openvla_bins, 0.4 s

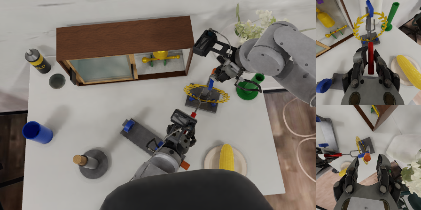R 182 -105 800, -29 7 95, 57 -79 23, 54. L 101 56 845, 44 -60 66, 87 48 -15, 16. Camera 975, 0 -28 -96

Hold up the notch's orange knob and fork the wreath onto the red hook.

125 128 138 129 130 129 0 142 120 128 129 122 111 0
